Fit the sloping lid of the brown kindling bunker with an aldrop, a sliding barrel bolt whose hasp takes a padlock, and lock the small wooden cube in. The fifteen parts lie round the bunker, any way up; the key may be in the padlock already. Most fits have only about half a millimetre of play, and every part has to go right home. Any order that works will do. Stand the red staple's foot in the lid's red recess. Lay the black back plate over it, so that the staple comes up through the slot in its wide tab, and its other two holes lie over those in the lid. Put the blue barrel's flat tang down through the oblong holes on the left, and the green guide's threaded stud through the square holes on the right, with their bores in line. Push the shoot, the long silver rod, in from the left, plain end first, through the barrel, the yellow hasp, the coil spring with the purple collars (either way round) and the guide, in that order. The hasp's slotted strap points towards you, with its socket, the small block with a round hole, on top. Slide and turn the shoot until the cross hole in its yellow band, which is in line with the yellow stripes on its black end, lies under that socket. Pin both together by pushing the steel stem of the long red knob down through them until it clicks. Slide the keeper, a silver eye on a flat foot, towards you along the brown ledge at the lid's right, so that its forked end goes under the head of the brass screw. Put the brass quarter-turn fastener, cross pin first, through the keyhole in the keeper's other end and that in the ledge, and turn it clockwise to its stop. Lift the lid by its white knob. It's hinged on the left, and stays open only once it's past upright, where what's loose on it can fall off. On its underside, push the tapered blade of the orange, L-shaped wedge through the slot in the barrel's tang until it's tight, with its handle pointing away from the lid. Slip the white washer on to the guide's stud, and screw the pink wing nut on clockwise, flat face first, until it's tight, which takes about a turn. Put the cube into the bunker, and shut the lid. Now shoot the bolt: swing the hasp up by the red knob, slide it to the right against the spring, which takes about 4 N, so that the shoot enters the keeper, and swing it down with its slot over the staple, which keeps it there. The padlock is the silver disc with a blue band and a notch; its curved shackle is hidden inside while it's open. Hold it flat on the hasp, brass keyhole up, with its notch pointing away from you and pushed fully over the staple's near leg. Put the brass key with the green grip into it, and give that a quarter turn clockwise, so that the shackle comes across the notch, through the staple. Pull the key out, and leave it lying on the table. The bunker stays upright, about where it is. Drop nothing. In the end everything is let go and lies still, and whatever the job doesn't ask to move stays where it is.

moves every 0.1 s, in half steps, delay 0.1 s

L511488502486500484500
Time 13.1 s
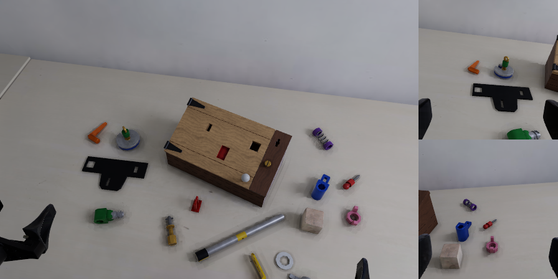C553 R570624278525522594596506473100 L418629309517529594598490485100

L521476504473500471500
L547456517447494446500
L567444527430490429500
L575454533428488432460
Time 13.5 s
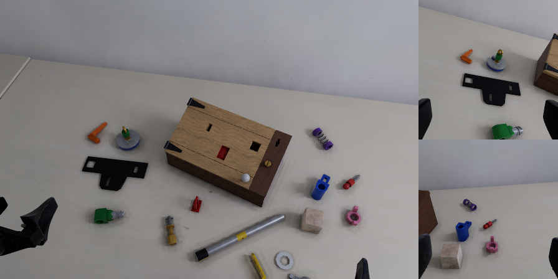C553 R570624278525522594596506473100 L423624310524546586594466492100

L573470534440484447460
L585478543432476449460
L607492559418464452473
L632502570403458449486
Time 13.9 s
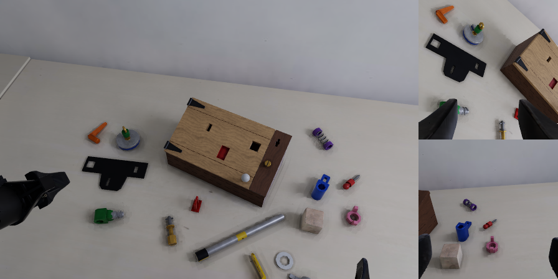C553 R570624278525522594596506473100 L437619318532568566579442521044

L651532564401452458500
L659554554403450466500
L659580537408448479500
L654596524412448488500
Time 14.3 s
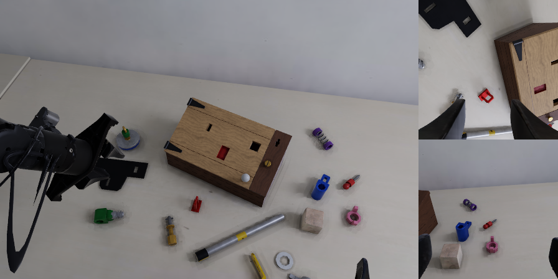C553 R570624278525522594596506473100 L461627329534589532555454570040

L644610506420448499500
L634618494428450505500
L607614483440458509500
L586604480453466510500
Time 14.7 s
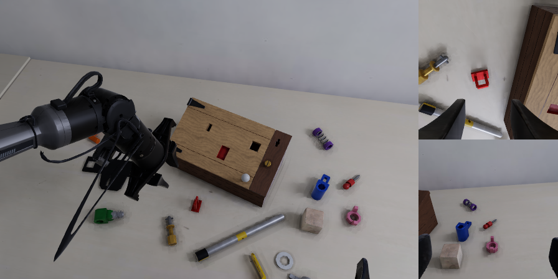C553 R570624278525522594596506473100 L483646331528596503533487594040

L554582482471480506500
L532562485484490503500
L514534491494496501500
L511516496
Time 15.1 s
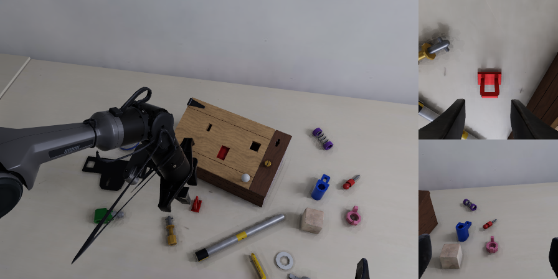C553 R570624278525522594596506473100 L489658329524597494526500597040

L507508494
L505508493
L505508493
L505508493
L505506493
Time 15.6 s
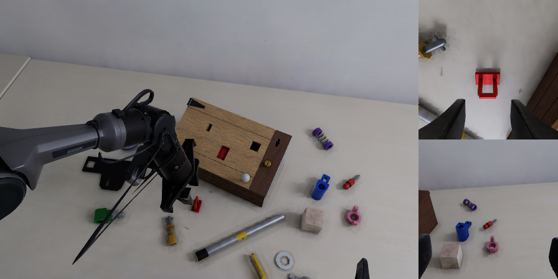C553 R570624278525522594596506473100 L489658329524597494525499597040

L503504495
hold
hold
hold
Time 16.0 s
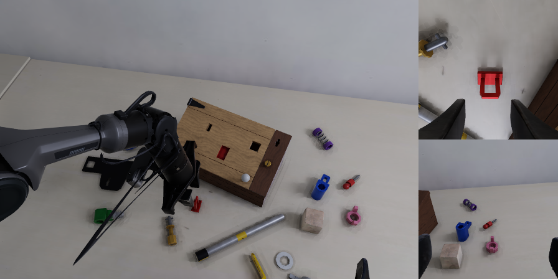C553 R570624278525522594596506473100 L490658328525597494525500597040

hold
L506518501
L510534500500498502500
L515544501
L514544499
L510540500
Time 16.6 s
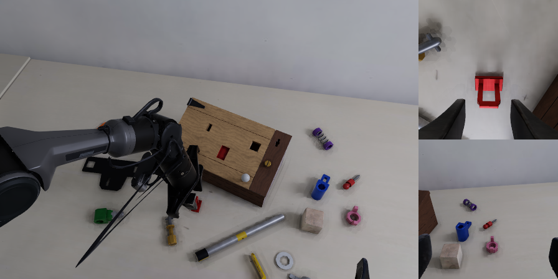C553 R570624278525522594596506473100 L492665328524597494524500597040

L508534498
L506522499
L502510500
L500502500500500500460
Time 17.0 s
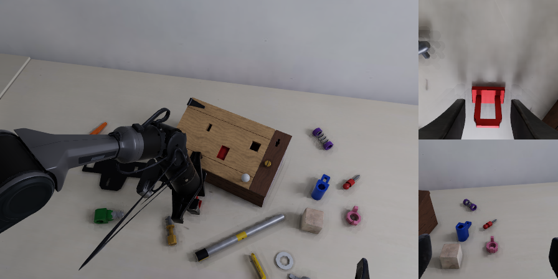C553 R570624278525522594596506473100 L493669328524597494523500597040

L500500498500502500460
L500500498500502500475
L500500500500502500480
L500500500500500500480
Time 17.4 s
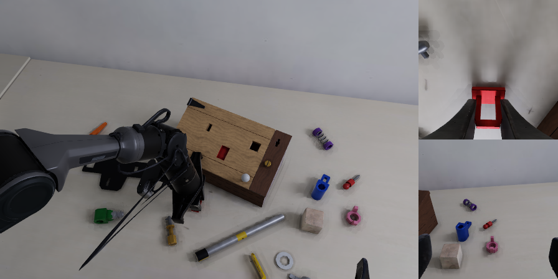C553 R570624278525522594596506473100 L493669328524597494523500597021

L500500500500500500480
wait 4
R513482512500502492500 L498470500
R523462524501506484500 L498440500
R530432555504502469500 L524398528515512493490
R534406581505498458500 L551362557532524485490
R516412611506482454500 L566354578545532480490
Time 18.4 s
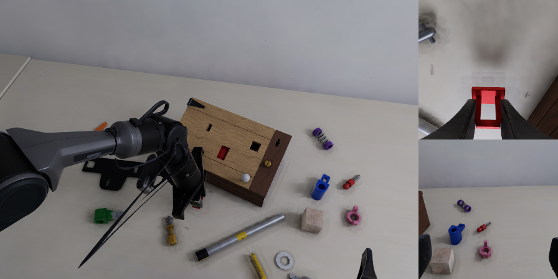C553 R573618285528522593596495472100 L496659331527596497527496596021

R497428631505468456500 L569362581549536479490
R465472641502448469500 L551400575544532485490
R439504644499434484500 L535432570537526490490
R416542624493422506500 L516478556523516495490
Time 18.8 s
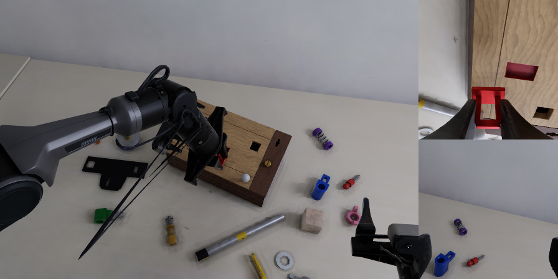C553 R571613306511520597597476494100 L507641342538592513541471586021

R409560601492422518500 L502512547514508499490
R416564567492430528500 L496522538508502500490
R423560541492438530500 L493518534506500501490
R443540520494456528500 L495506526
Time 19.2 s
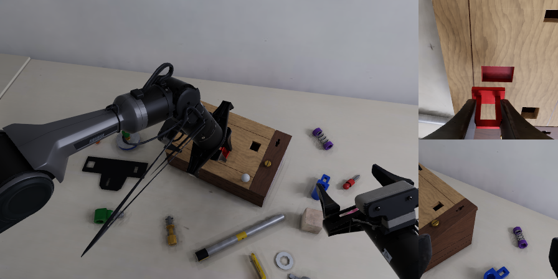C553 R558626320470526592593489534100 L507645346538591515545468583021

R459528509495468524500 L496496521
R478512505499482515500 L498490519
R491502504502490508500 L497488517505498497490
R498496502 L499488516505498497490
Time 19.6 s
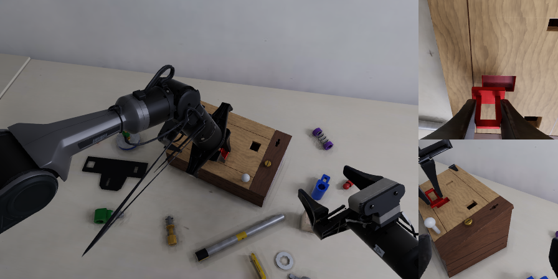C553 R552630321455526586589499546100 L507646347538592514545468583021

R500494502 L499488516505498497490
R503494503 L499488513
R503494503 L498490511
R500496502 L499492506
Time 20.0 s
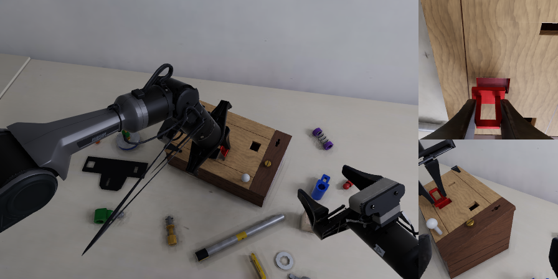C553 R553630321455525586588499547100 L507646348539591516544467583021

L501494504
L500496502
hold
hold
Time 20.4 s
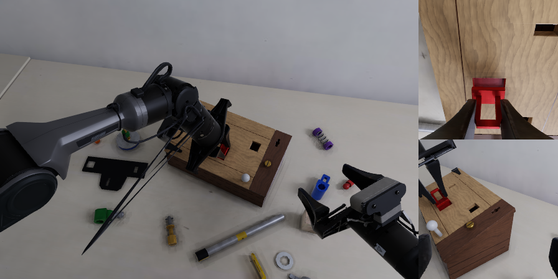C553 R553629321454524586588500547100 L507645349539591516544466583021

hold
L502504500500500502490
L504508499501500504490
L502510502
L500516502
L500520500
L500522500
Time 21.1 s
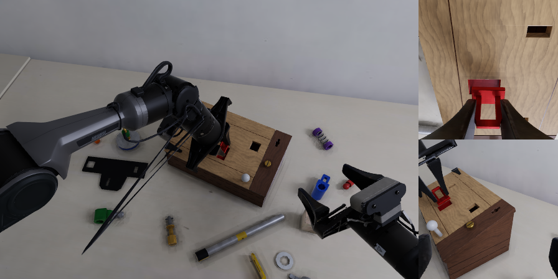C553 R553629321454524586588500547100 L507645350538591518544465583021

L500520500
L500518500
L500518498
L499520496
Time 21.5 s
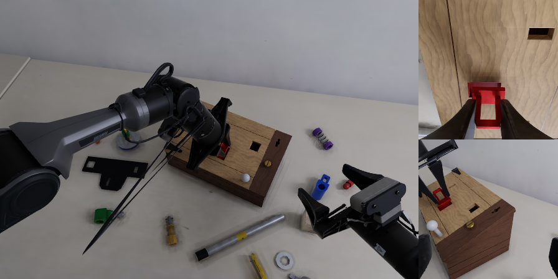C553 R553629321454524586588500547100 L507646350538591518544465583021

L497520495
L494522493
L497524495
L499524496
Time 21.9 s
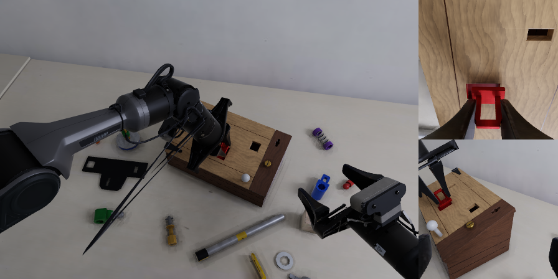C553 R553629321454524586588500547100 L507647351539590519544464582021

L499520496
L499518496
L499514496
L499514496
